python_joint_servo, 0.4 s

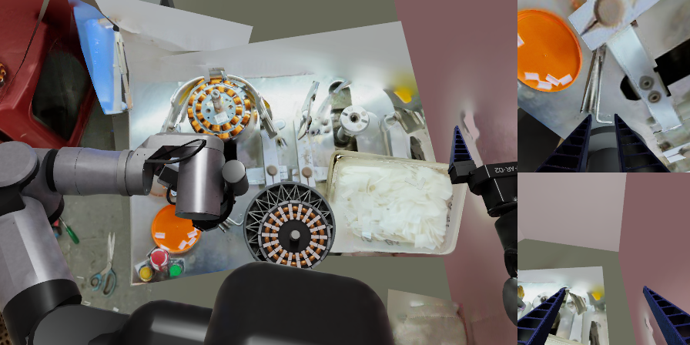R joints 4 -37 -29 -138 -59 57 -94, 438 -312 280, 93 26 -27, 28 -96 2, 103. L joints -59 53 -61 -124 69 89 -65, 264 115 51, 0 0 -100, 95 -30 0, 31. Camera 136 16 1036, 21 4 -98, 17 -98 0
right.servo_j([0.069, -0.648, -0.514, -2.402, -1.022, 0.995, -1.649])
right.gripper.move(0.103)
left.servo_j([-1.036, 0.929, -1.066, -2.173, 1.197, 1.560, -1.129])
left.gripper.move(0.031)

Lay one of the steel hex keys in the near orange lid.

left.servo_j([-1.036, 0.930, -1.094, -2.163, 1.183, 1.533, -1.125])
